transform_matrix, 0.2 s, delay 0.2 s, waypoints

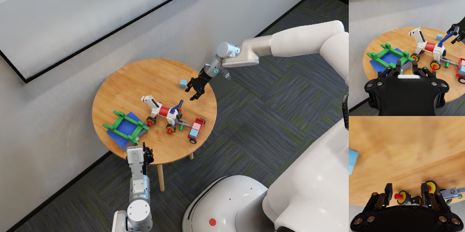R 562 -103 66, 17 54 -82, -96 29 -1, 44. L 448 247 180, 79 -52 -34, -55 -83 -1, 20. Camera 134 358 932, 38 -33 -86, -64 -77 0
right matrix: -0.232 -0.957 0.173 0.562 -0.787 0.289 0.545 -0.103 -0.572 -0.009 -0.820 0.066; gripper: 0.044
left matrix: 0.281 -0.551 0.786 0.448 -0.192 -0.835 -0.517 0.247 0.940 -0.005 -0.340 0.180; gripper: 0.020

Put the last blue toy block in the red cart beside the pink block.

right matrix: -0.561 -0.726 0.397 0.620 -0.593 0.687 0.420 -0.138 -0.577 0.001 -0.816 0.057; gripper: 0.046
left matrix: 0.281 -0.550 0.786 0.448 -0.192 -0.835 -0.515 0.247 0.940 -0.006 -0.340 0.180
